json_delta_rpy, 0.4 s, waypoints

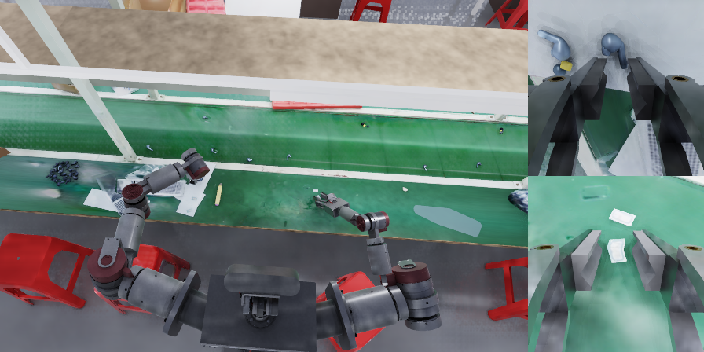R 534 -240 17, 63 35 -69, 47 -88 -1, 27. L 586 369 26, 23 14 -96, -96 18 -20, 18. Camera -141 -7 1375, 49 3 -87, 7 -100 1

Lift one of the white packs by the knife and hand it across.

{"right": {"position": {"x": 0.5, "y": -0.4, "z": 0.4}, "rotation": {"roll": -0.4, "pitch": 0.4, "yaw": 0.6}, "grip": 0.21}, "left": {"position": {"x": 0.1, "y": 0.1, "z": -0.1}, "rotation": {"roll": 0.1, "pitch": 0.0, "yaw": -0.2}, "grip": 0.23}}
